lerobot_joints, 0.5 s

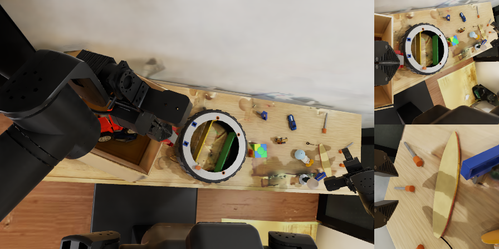R joints -2 -118 61 -95 27 7 16, 305 -795 75, 36 -56 -74, 84 55 -1, 41. L joints 6 137 29 -111 85 10 -77, 314 113 419, -20 -54 -82, -94 34 0, 0. Camera 277 230 1019, 9 -27 -96, 8 -96 28
{"right_j1.pos": -2.0, "right_j2.pos": -118.4, "right_j3.pos": 60.5, "right_j4.pos": -95.2, "right_j5.pos": 27.1, "right_j6.pos": 6.5, "right_j7.pos": 16.1, "right_grip.pos": 38, "left_j1.pos": 6.0, "left_j2.pos": 137.3, "left_j3.pos": 29.2, "left_j4.pos": -110.7, "left_j5.pos": 84.8, "left_j6.pos": 10.4, "left_j7.pos": -77.2, "left_grip.pos": 0}

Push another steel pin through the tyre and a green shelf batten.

{"right_j1.pos": 1.2, "right_j2.pos": -110.7, "right_j3.pos": 56.0, "right_j4.pos": -86.4, "right_j5.pos": 29.6, "right_j6.pos": 4.7, "right_j7.pos": 17.2, "right_grip.pos": 38, "left_j1.pos": 6.0, "left_j2.pos": 137.3, "left_j3.pos": 29.2, "left_j4.pos": -110.7, "left_j5.pos": 84.8, "left_j6.pos": 10.4, "left_j7.pos": -77.2, "left_grip.pos": 0}
